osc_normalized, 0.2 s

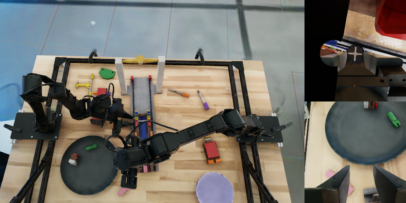R -183 96 155, -9 59 -81, 99 -6 -15, 27. L 34 83 32, -8 -87 -49, 96 7 -27, 33. Camera -307 -1 1037, 40 -1 -92, 1 -100 2

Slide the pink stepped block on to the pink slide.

[-0.144, -0.004, -0.098, 0.052, -0.012, 0.220, 0.28, 0.000, 0.000, 0.000, 0.000, 0.000, 0.000, 1.00]
